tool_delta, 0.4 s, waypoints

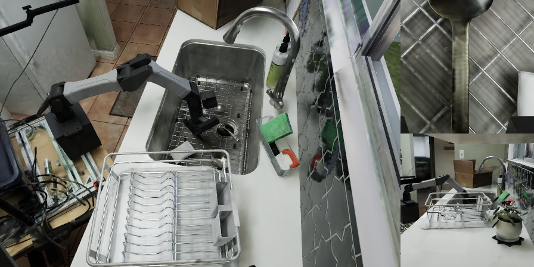R -14 1044 762, 18 93 -31, -82 -3 -57, 28. Camera 1093, 0 81 59, 100 0 0

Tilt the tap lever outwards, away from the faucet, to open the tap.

R516500459501500500501
